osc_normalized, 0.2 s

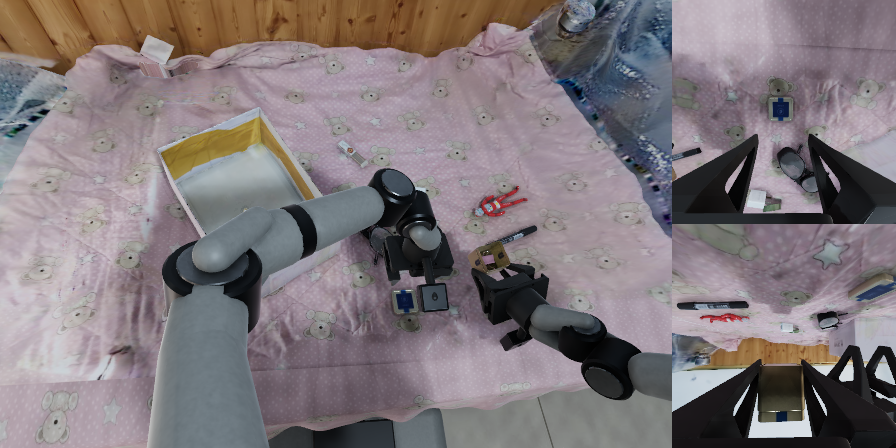R 373 -217 115, 81 23 -54, -28 96 0, 47. L 370 -79 98, -19 -1 -98, -5 100 0, 61. Camera 116 117 856, 43 -8 -90, -6 -100 6

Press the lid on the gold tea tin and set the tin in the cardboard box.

[0.000, 0.000, 0.000, 0.000, 0.000, 0.000, 0.25, -0.004, 0.004, -0.118, 0.004, 0.009, -0.028, -0.38]
